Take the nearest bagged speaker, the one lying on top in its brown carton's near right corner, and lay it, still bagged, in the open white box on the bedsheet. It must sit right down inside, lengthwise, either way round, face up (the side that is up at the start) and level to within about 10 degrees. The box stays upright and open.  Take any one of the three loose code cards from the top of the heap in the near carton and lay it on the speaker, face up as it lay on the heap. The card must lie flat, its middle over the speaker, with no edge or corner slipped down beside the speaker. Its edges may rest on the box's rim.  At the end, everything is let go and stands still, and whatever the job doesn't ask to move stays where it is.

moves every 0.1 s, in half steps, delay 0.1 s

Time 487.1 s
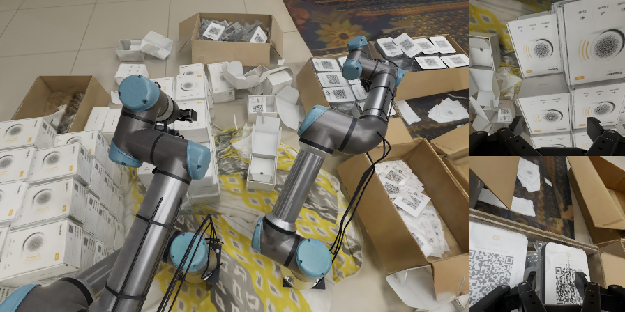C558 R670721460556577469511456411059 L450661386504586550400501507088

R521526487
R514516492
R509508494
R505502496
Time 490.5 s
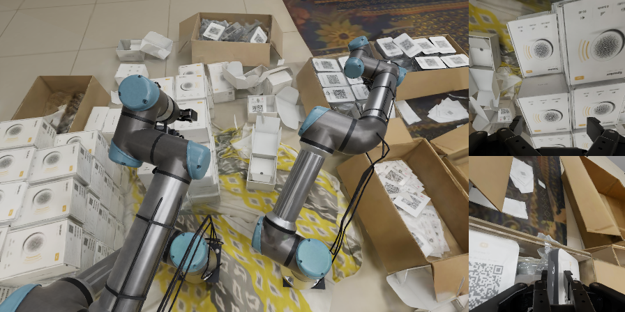C558 R673718458557573463509449414023 L450661386504586550400501507088

R489384500496504500479
R500500500500500500483
R500500500
R503522501
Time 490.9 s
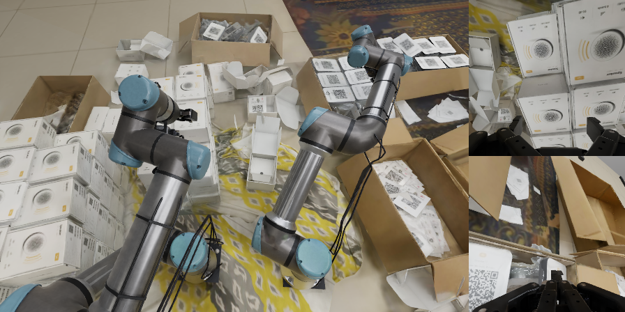C558 R673708459557572461508447415001 L450661386504586550400501507088

R500512500
hold
hold
hold
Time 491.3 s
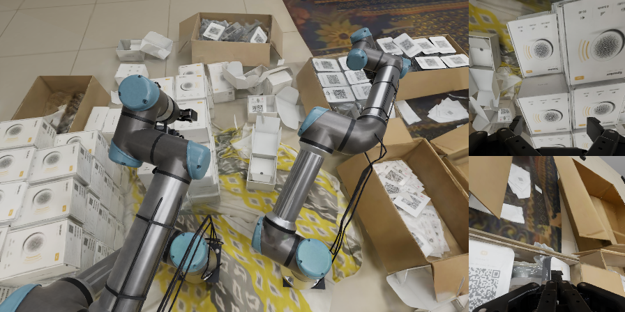C558 R673710459557572462509448415001 L450661386504586550400501507088

hold
R497512497496502500538
R495524493493504498538
R492536490489506500538
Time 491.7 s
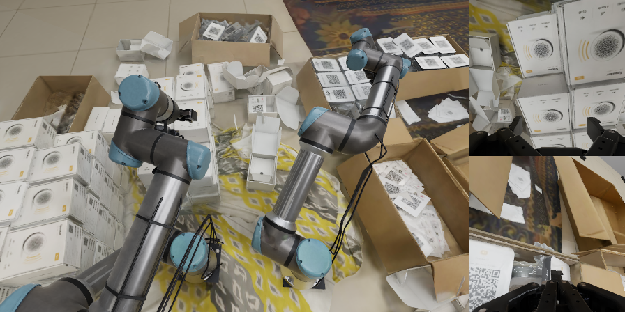C558 R673711459557572461509448415001 L450661386504586550400501507088

R490546491487508499538
R488548492487508499526
R487548490487508499511
R489538494491506499500
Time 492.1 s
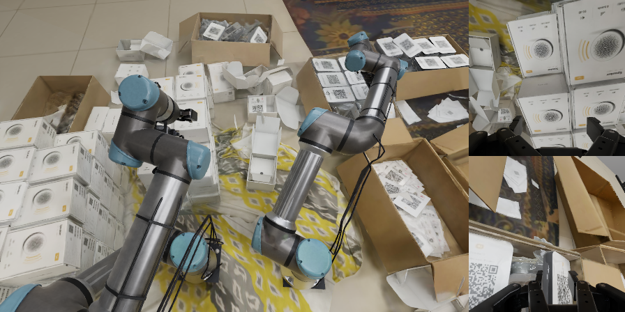C558 R672715457556570456506444418038 L450661386504586550400501507088

R492526497493504498500
R495516498
R498510501
R498506501
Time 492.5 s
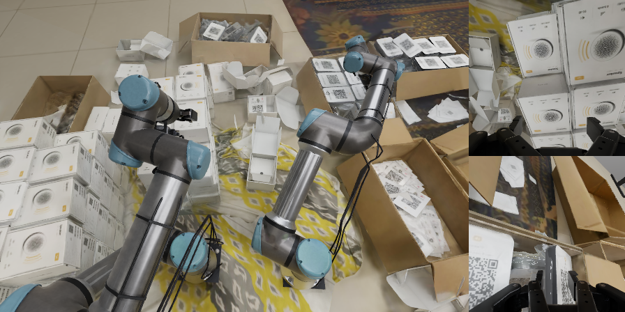C558 R671718457556569453504441419038 L450661386504586550400501507088

R498506501
R498504501
R498504501
R498504501
R498504501
R499504503
R499504503
R499504503
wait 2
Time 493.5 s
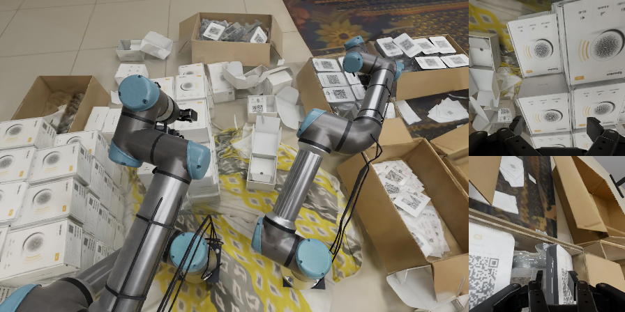C558 R671719457556568453504441420038 L450661386504586550400501507088

hold
hold
hold
hold
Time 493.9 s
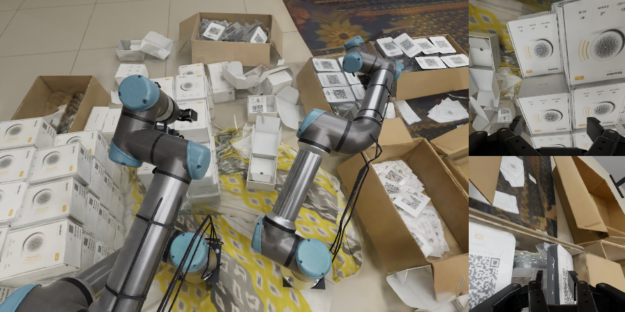C558 R670719457556568452504441420038 L450661386504586550400501507088

R504504494498500501500
R508510488496500501500
R513516484494500502500
R516520481492500501500
R520520479492500501500
R520520479492500501500
R515518483494502500500
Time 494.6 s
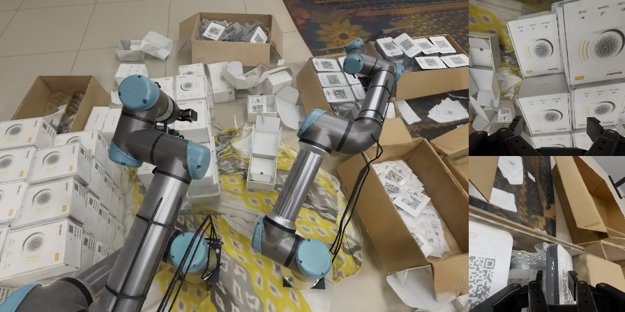C558 R672721455556567451504438421038 L450661386504586550400501507088

R510512487
R505508491
R504504494
R503502497
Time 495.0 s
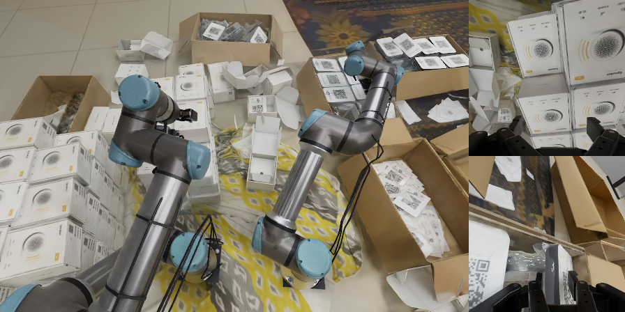C558 R673723454555566449504437423038 L450661386504586550400501507088

R503502497
hold
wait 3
R501498497500500500462
R500496496500500500462
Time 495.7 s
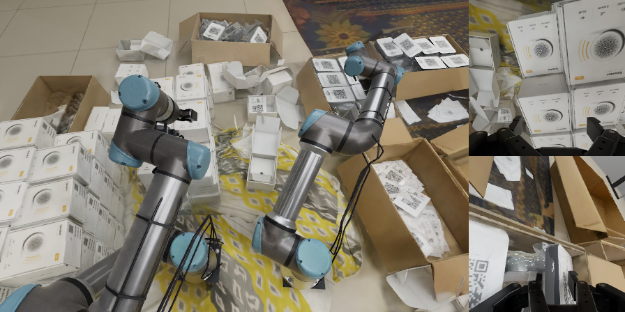C558 R673723453555566449504437423038 L450661386504586550400501507088

R500494496500500500462
R499490496
R498484501500500500471
R497480503500500500471
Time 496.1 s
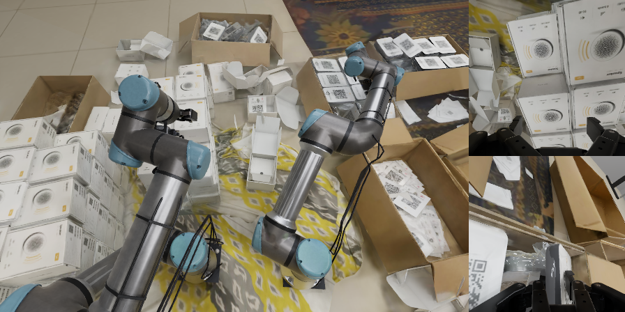C558 R673723453555566448504436423029 L450661386504586550400501507088

R496476506500500500471
R496474510503498501473
R493466514507498502474
R492456518509498501475
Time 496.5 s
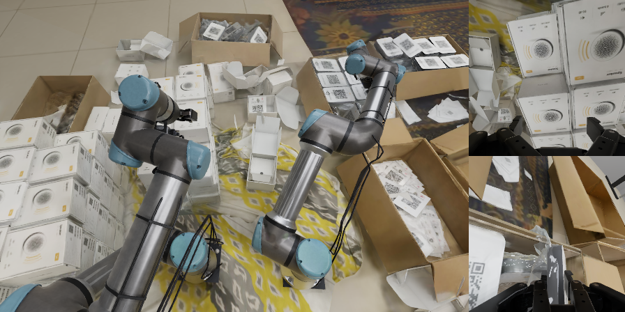C558 R673721453555566449504437423026 L450661386504586550400501507088

R490450519512498502475
R490442519513498501490
R493452514512498502490
R494466511509500501490
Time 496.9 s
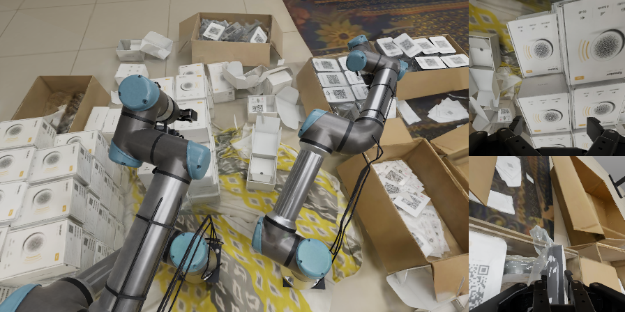C558 R673716455555568451504440420026 L450661386504586550400501507088

R497476508
R498484505
R497488503
R496492501
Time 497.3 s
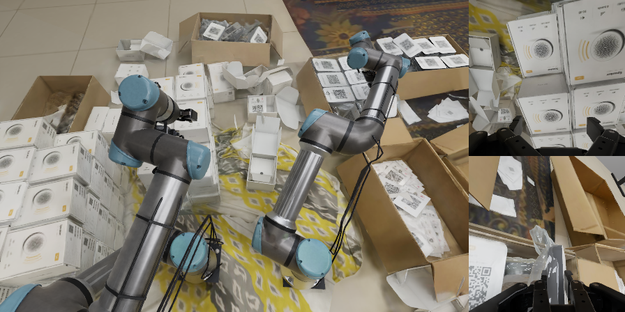C558 R672713456555570453505442419026 L450661386504586550400501507088

R496494501
R498494501
R498494501
R498494501
R498494501
R498494501
R498494501
R498496501
R498496501
hold
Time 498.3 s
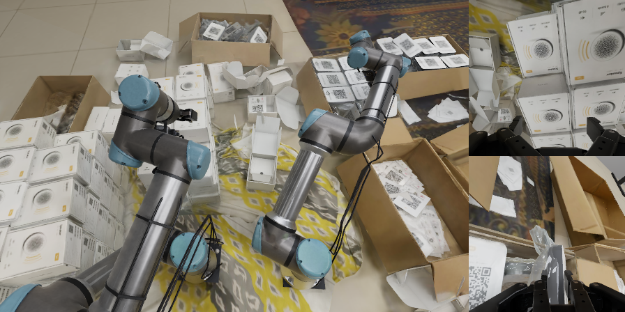C558 R672713456555570454504442418026 L450661386504586550400501507088

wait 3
R494476500
R489450500504500500490
R482416498507500502490
R477390496512500502490
